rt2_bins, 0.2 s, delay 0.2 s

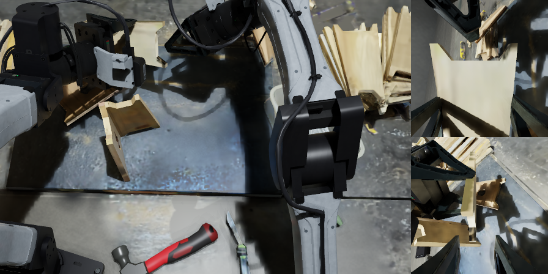R 407 111 176, -24 79 -56, 82 -14 -55, 40. L 390 193 159, 77 -46 -44, -57 -18 -80, 73. Camera -12 -63 832, 37 11 -92, 28 -96 0

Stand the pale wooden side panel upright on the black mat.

0 123 144 120 127 129 128 151 128 128 129 128 127 127 97
